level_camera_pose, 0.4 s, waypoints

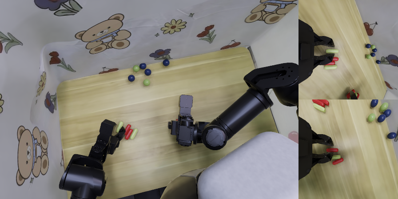R 130 931 90, 2 98 19, 100 0 -9, 27. L -140 938 80, 20 82 54, 94 0 -35, 27. Camera 956, 0 98 22, 100 0 0
R532733272502598519600500491027 L465735270520582554594500465027

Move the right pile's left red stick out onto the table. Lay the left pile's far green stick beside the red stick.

R532733273502598520600500492026 L465735270520582554593500464026
